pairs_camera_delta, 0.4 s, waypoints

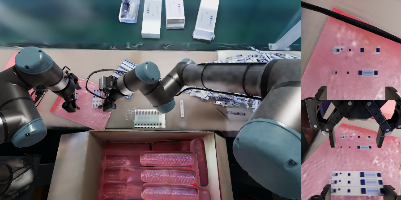R -218 -7 756, -70 27 66, -5 -94 33, 80. L -312 -5 747, 1 33 94, -6 -94 33, 87. Camera 745, -1 -33 -94

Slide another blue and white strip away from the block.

R: position x=+0 y=-1 z=+0 rotation rx=-0.1 ry=-0.1 rz=+0.0 grip=-10 | L: position x=+57 y=-1 z=+5 rotation rx=-0.1 ry=-0.2 rz=+0.0 grip=+1
